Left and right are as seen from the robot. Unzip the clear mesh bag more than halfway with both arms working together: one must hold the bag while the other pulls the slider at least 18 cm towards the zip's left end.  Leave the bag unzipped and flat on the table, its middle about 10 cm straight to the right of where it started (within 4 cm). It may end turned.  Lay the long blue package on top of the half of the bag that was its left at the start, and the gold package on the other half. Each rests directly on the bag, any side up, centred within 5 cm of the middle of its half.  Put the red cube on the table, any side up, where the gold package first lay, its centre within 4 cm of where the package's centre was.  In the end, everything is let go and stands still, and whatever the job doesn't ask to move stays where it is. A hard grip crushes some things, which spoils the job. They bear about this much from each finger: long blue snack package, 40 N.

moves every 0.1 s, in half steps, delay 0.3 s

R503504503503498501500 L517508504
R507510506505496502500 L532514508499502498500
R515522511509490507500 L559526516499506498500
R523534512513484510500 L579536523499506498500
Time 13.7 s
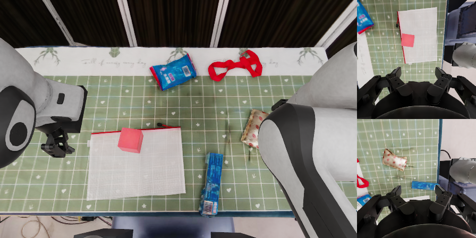C568 R563641291498600498497498400085e560556174 L437641295503600499499499400085e434556177

R529544512515480511500 L592546526498506496493
R529550512516480513500 L596554527497506497493
R527550512518480512494 L593554526497504497491
R524550511518478512494 L593554526497504497500
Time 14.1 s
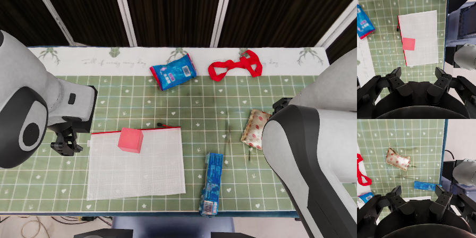C568 R565643293495600504502504400085e561556174 L445643297504600500495500400085e434555180

R523550512518478512493 L593550526496504495495
R519548514519478514500 L594548527496504495500
R517548514519478514500 L593544530496504495495
R516550517517478514500 L596544531497504497500
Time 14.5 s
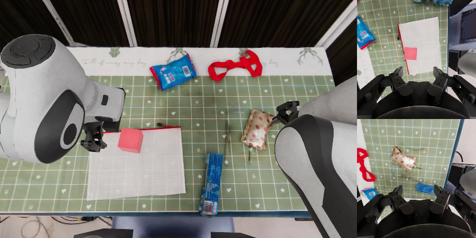C568 R570649296490599512511513402079e564556174 L458650300505600499491500400076e434552187

R514550518517478514500 L597544533497504497495
R516552522517478514500 L598546532496504495500
R518554523514478513495 L598546530496504495495
R518556523514478513495 L598548530496504495500
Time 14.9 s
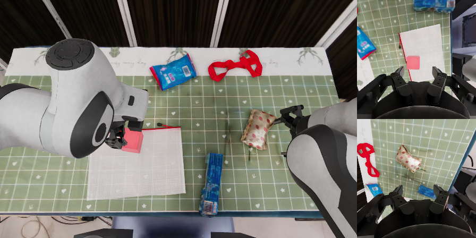C568 R575654298483596521520524405077e567557174 L470655303506600499487500401071e436550196

R521558524514480513494 L598548530496504495495
R521558524515480511500 L599548529496504495500
R523558523515480511500 L599548529496502495495
R525558522515480509500 L601548529496502495500
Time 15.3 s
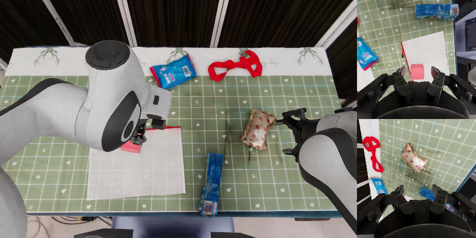C568 R578659301474592528528535411072e573556177 L482661307507600498482499402065e439548207

R525558522515478509500 L601548529496504495495
R527556523515480509500 L599548529496504495500
R530554524515480509495 L598548530496504495495
R533552527514480507495 L598548530498504496500
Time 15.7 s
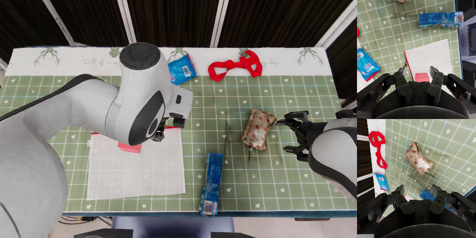C568 R581666303465588533534545418070e581556182 L495666310508600497479499402060e442548218

R533550527514480507494 L597548533498504496495
R536550528513480505500 L596550531499504498500
R535550526513480505500 L594550532497506499495
R535550526513480505500 L594550532497506499500
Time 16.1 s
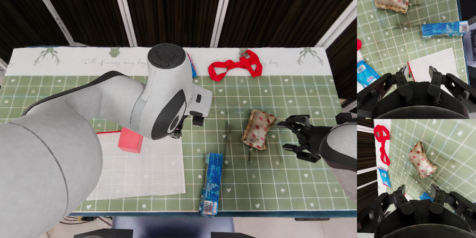C568 R585672306456581538539555426065e590557188 L508672313511599496475499403055e447550229

R535550526515480505500 L595550534499506498495
R534548525516480506500 L595550535499506498500
R531544526517480508494e561530550 L597552533499506498495
R526538526517478510494e567540539 L597552533
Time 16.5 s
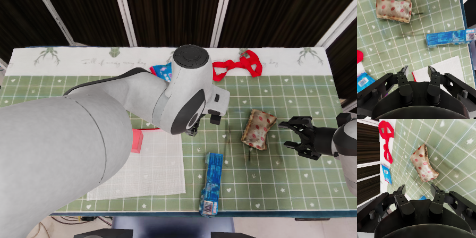C568 R589678309448576540543563435063e600560195 L521677316512599495471498404050e452554239

R521532528519478514493 L597552533499504498495
R519530529520478517500 L597550533499504498500
R517530530523478518500 L597550533499506498495
R517532530523478518500 L597550533501506497500
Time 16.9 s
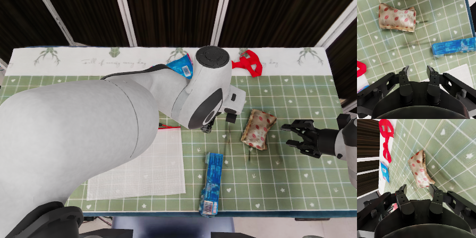C568 R595686311444573539548567444057e608564201 L533683320513599494468498405044e457560249

R517534530523478518500 L595550534499506498495
R517536530524478520500 L595552534500506500500
R519538529525478518495 L593552534500504500495
R519538529523478518495 L588550534500504500500
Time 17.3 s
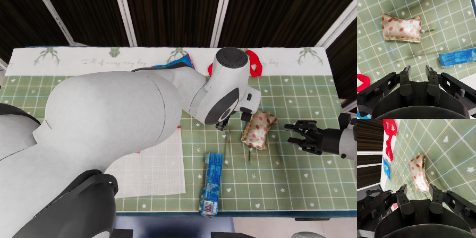C568 R599690314436566539549574454056e617571204 L546688323515599493464499407039e463567257

R513532525519482514500 L564540527
R510528524516484513500 L555536527499502503500
R507524521513486510500 L545532524
R507524517512486508500 L542528521500502504500
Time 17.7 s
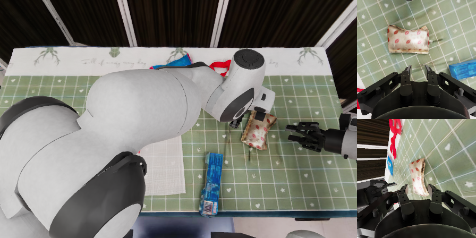C568 R602695316428558539547581466051e626581204 L559694326517598492461500408034e469575263

R506522515511486506500 L538526519
R505520511509490505500 L529522516
R504518509506490504500 L523520514
R501516506506492504500 L519520514502500504500
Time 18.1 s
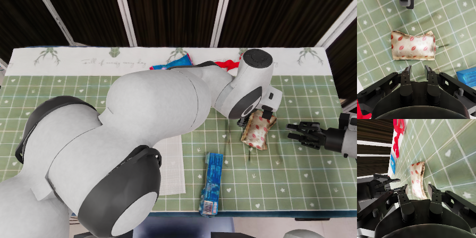C568 R604697318424553538546585473051e630587205 L565697328518598491459499409034e473581266

R501514506506492504500 L518518512
R501514506506492504500 L518518512
R501516506505492502500 L518518512
R500516504503492503500 L515518511
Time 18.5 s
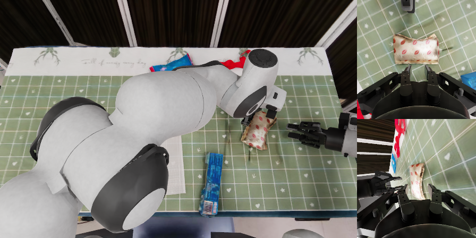C568 R605698319423552538545586475051e632590206 L568698329518598491458499409034e475584268

R500516504503494503500 L511516511
R497514503503494503500 L506516508
R497512503503494501500 L503514507
R497512503503494501500 L501512506
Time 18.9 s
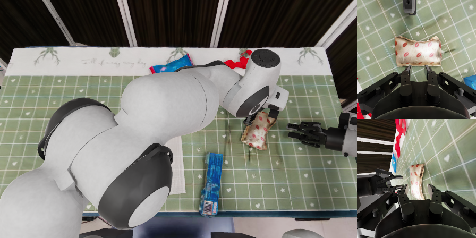C568 R605699319422551537545586476051e633591206 L571699330518598491458500409034e477586268

R496512502503494501500 L500510504
R499510503 L500510504
R499506503 L502508504
R499504503 L501506502
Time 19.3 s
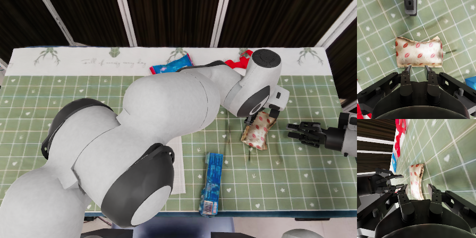C568 R605699319422551536545586477051e633592206 L571700331518598491458499409034e477587269

R501500502 L501504502
hold
hold
hold
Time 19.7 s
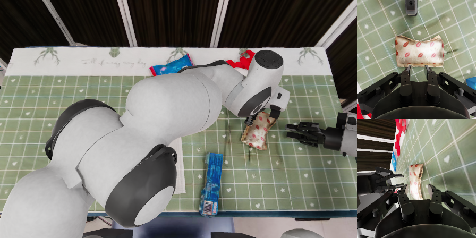C568 R605700320421549536544587479051e634594207 L571701331516598492459499409034e478588269

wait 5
R499500498 L498510496
R497502499 L497522493
R494506501 L497534493
R488512503 L498544494
R486516504 L500544496
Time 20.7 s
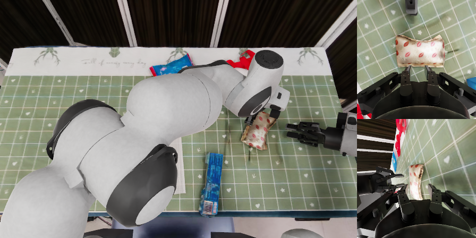C568 R605700320421549536544587479051e634595207 L571701331516598492459499409034e478588269

R484520504 L502540499
R488520503 L504532500
R491520504 L505526502
R482516508 L505520502
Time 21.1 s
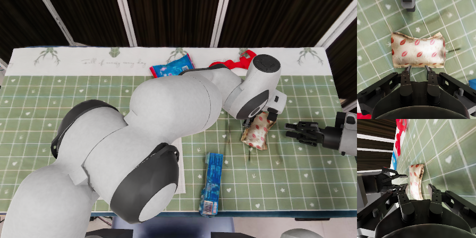C568 R603701321420549535544587479051e634595207 L570707330515598490459497409034e479590270

R473516514 L505522502
R462514518 L505520502
R457512521 L505520502
R458510520 L505520502
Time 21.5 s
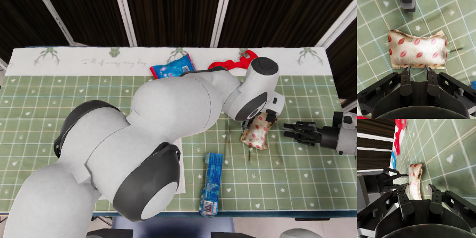C568 R602702321420550535545587479051e634595209 L570708330515598490459497409034e479591270

R462506518501506502500 L505518502
R468502518502508504500 L504516500
R473500518502508504500 L504512498
R477498516500508504500 L501506497
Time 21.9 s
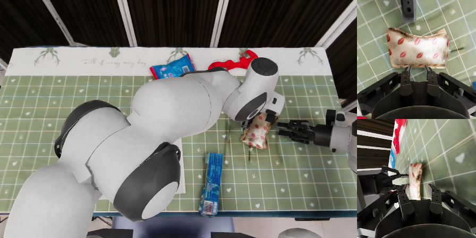C568 R597703323421551533547586480051e634595211 L570709330516598491459498409034e479591270

R477498516500508504500 L501506497
R476498519500508504500e508520494 L501504497
R479498518501510506460e510520493 L499504498
R482498514501510506460 L499504498
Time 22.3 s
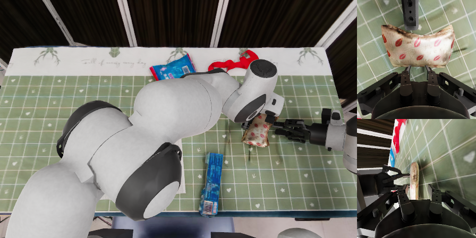C568 R595704324421551533548586480051e635595212 L571710330516598492459499409034e480592271

R486500513500510504460 L499504498
R488500512500508504467 L499504498
R489498511500508504482 L499504498
R489500509498508505492
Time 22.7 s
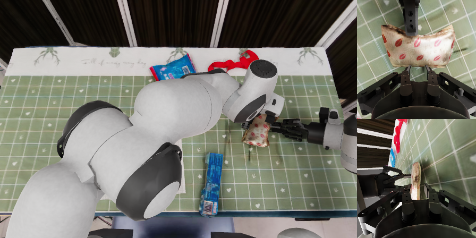C568 R593704324421551533547586481018e635596213 L571710331516598492459499409034e480592271

R489500509500508504492
R489500509500508504493
R491498508500506504493
R491498508 L500498496
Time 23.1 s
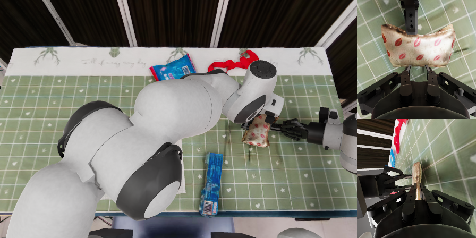C568 R593704325421551534547586479008e635596212 L571711331516598492459499409034e480592271

R491498508 L500498496
R491498508 L500498496
R491500508 L500498496
R490500507 L500498496
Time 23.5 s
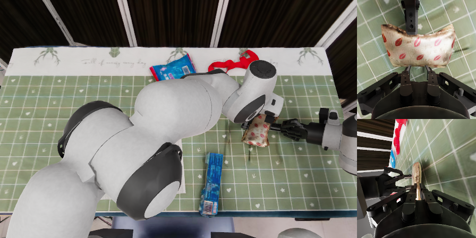C568 R593704325421551535546586479008e635596212 L571711331516598492459500409034e480592271

R492500506 L500498496
R492500506 L500498496
R492500506 L500498496
R492500506 L500498496
R492500506 L500498496
R492500506501500502515 L500498496
R492500506501500502515 L500498496
R488500507501500502515 L500498496
R488500507
R493500505 L496498500
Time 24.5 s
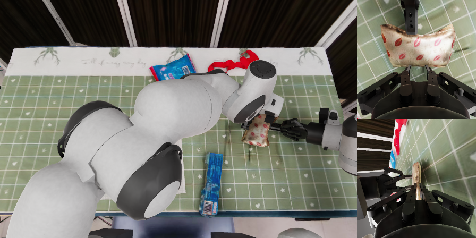C568 R593703325421550536546586478019e635597212 L571711331516598492459500409034e480592271

L494498502
R502496499500500500478 L494498502
R504496498500500500478 L494498502
R502496499500500500480 L494498502
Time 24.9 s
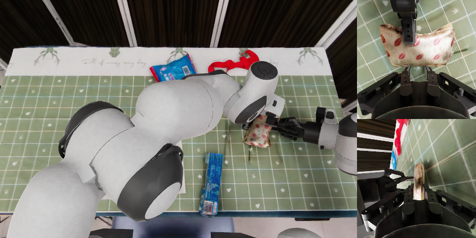C568 R591704326421549536544587479022e636598212 L572711330516598492458500409034e480592270

R501496497500498500487 L496498502
R501496497500498500488
R501496497500498500488
R501496497
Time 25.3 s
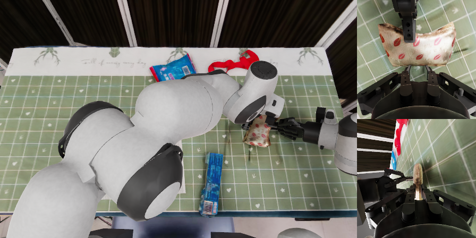C568 R591704326421550537545587478012e636598212 L571711330516598492458499409034e480592270

R501496497
R501496497
R503496497
R503498497
R503498497
R503498497
R503498497
hold
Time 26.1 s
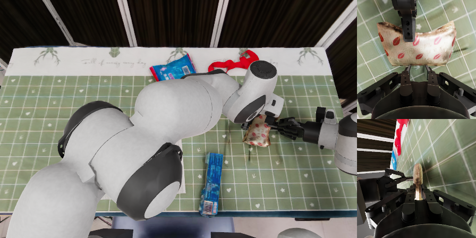C568 R591704327421549537544587479012e636598212 L571711330516598492459499409034e480592271

hold
hold
hold
hold
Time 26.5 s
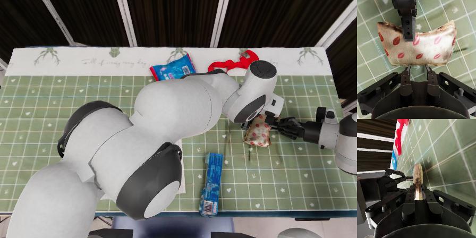C568 R591703327421549536544587479012e636598212 L571711330516598491459499409034e480592271

hold
hold
hold
hold
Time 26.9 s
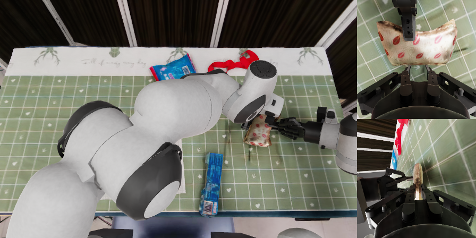C568 R591703326421549536544587479012e636598212 L571711330516598491459499409034e480592271

L500480500
L500460500
R500498500 L498434501
R502494499 L495412498
R506482498 L480400493
R510472493 L466400491
R519466490499498498490 L441414484500498504500
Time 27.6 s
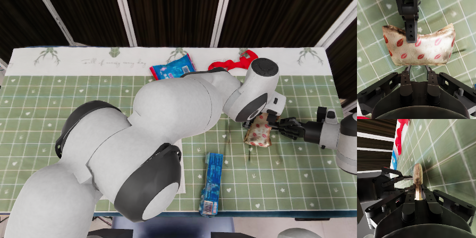C568 R591703326421549536544587479012e635597212 L572705331517598492459500409034e479589269

R526462485 L422430479499496507500
R533466481 L404454473499494507500
R539470479497500499490 L394472471499494507500
R543480479 L392486470499492507507
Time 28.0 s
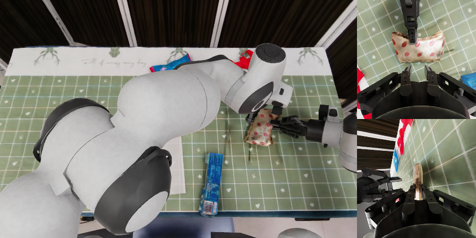C568 R592699326420549535545587481012e634595211 L568692331517598493459500409034e474581266

R546486480496500502490 L392492470500492504507
R549492482 L395494473502492504510
R551498483498498501490 L397494472503492503500
R553502482 L398492474503492503507
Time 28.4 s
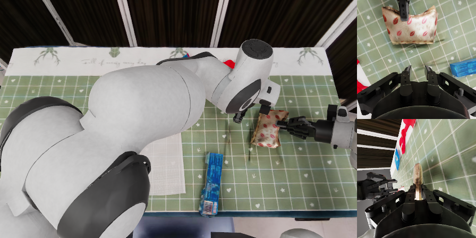C568 R596695323420550534546587481012e633592209 L554689328513599492462498407041e468573262

R554506479e507516482 L398490474503492503500
R554510475499496498490e507518482 L398490476504492505507
R554514473 L397490478506490504500
R554516473 L400490479506490504507
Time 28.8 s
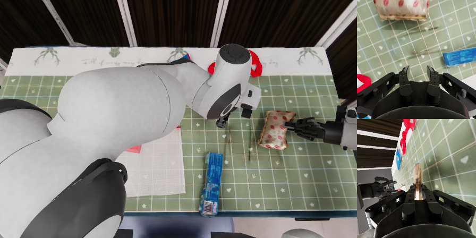C568 R602693321419548533544587481012e632591207 L540689325512599492465497406048e462566257

R554516475499496498490 L398490480505490502500
R553516475 L398490480503492503507
R553516475498494496490 L398488480506492504500
R554518475500496496490 L399488482506492504507
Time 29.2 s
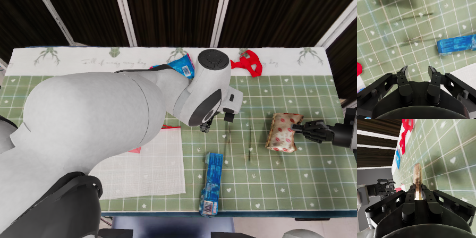C568 R608693318419548532545588481012e632591205 L526690322510599494470497405055e457561252

R554518475500496496490 L401488481506492504500
R554520473499496498490 L401488481505492502507
R553520471 L401488481505490502500
R553520471499496498490 L402488483505490502506
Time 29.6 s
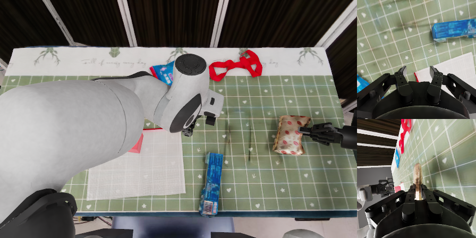C568 R614692316418549531545587482012e633592205 L512690319508600495473497404062e452557247

R554520473 L403488482506490504500
R554520473499494498490e516538482 L405488482506492504507
R554522473e516540482 L405488482505492502500
R553522475 L406488483505492502507
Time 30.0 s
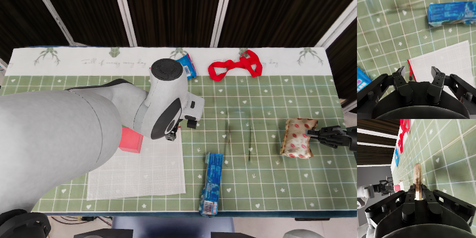C568 R620692313418549530546587483012e633592204 L497690317506600495477497403068e448554241

R550524479 L404488484505492502500
R540526483 L404488484506492504506
R531528487501498502490 L411488486506492504500
R522530491 L434486489505494502500
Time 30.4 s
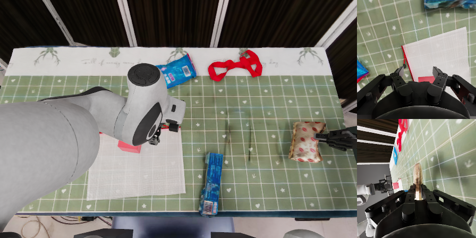C568 R626691310418550527547586483012e633592203 L483690314504600496481497402076e445551235

R517530495 L442486492505496502500
R514530496 L450488495505496502500
R512530497 L453488496505498502500
R512530497 L456490499505498502500
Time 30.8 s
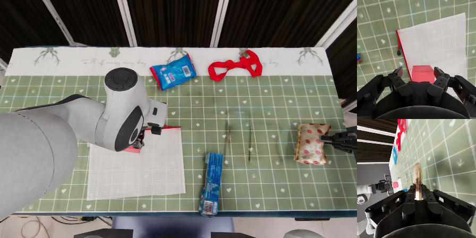C568 R629691309418551527548586483012e633592203 L472690311503600496485497401079e442550231

R512530497 L466490501505498502500
R508528499 L470490502505498502506
R503520501 L475488502505500502506
R497512503 L475488502505500502506
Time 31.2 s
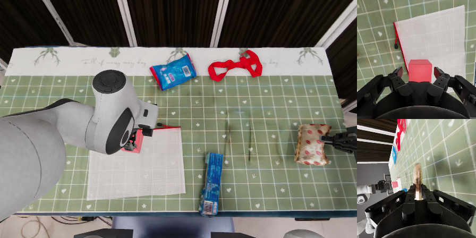C568 R630692308418552526549586484012e633594203 L466690310503600496487497401079e441549229

R495504504 L473488503505500502500
R496498502 L471488504506500504500
R499494498 L474490505506500504500
R499492498 L480490504506500504500
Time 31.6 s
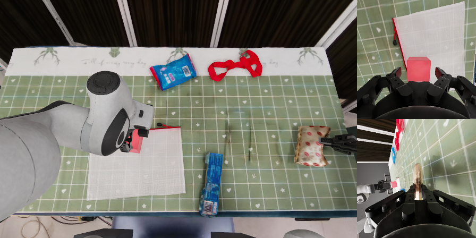C568 R630695308417549527547587485012e635598202 L464690309502600497487497401085e440549228

R499492498 L485490506505502502500
R499492498 L490490507
R498494496 L491488508
R499498494 L491488508
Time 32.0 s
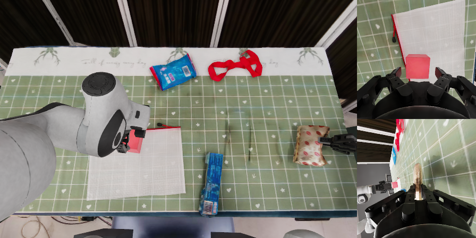C568 R630695309417549527546587484012e636599202 L462690309502600497488497401085e440549227

R499500494 L492490506
R499500494 L494492502
R498500494
R498500494
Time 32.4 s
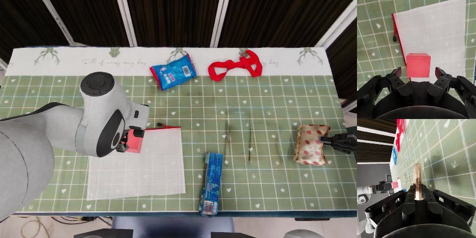C568 R630695309417549527546587484012e636599202 L461689310502600498487499401085e440549226

R496500495 L504502498
R497502497 L504504500
R497502497 L503502501
hold
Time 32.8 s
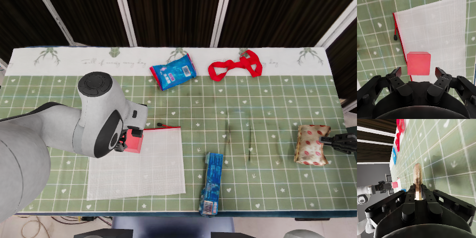C568 R631694309417549527547587484012e635598202 L460688310501600499487499401085e440549225

hold
hold
hold
hold
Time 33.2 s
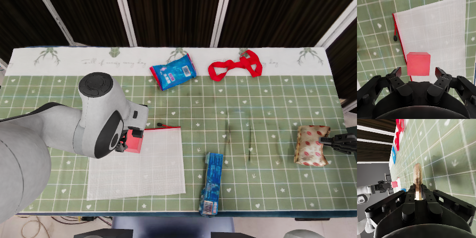C568 R630694308417550526547587484012e635598202 L460688310501600499487499401085e440549225

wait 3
R502500504
R502500504 L502526499
L500548496500502500500
L500570496
L500584496
L501580497
L500570500
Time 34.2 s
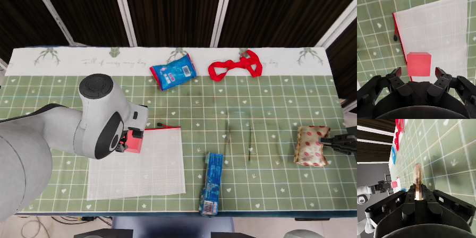C568 R630695308417550526547587483012e635597202 L460691310501600500486500401085e440549228

L499550503
L500536504
L501520506
L501512508
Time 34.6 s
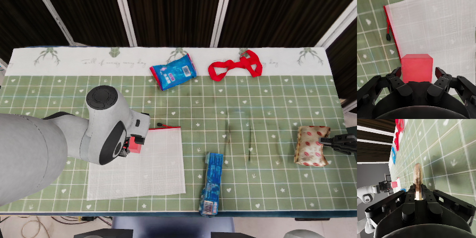C568 R630695308418550526547587483012e635597202 L460702308501600499485500401085e441551237

L501506508500498500460
L501506508500498500460
L501506508500498500460
L501506508500498500460
